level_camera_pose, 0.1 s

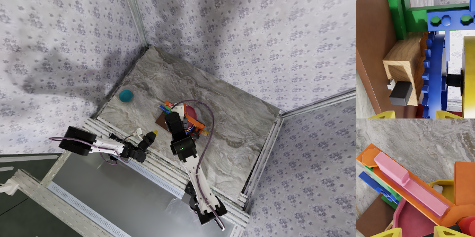R -8 676 174, -7 71 70, 100 4 6, 19. L -142 864 106, 62 24 75, 22 -97 13, 24. Camera 942, 0 97 23, 100 0 0
R498669294493571570600504506019 L464716277562524575522403513024

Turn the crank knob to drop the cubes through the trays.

R498669295498571570600500502017 L464716277562524575522403513023
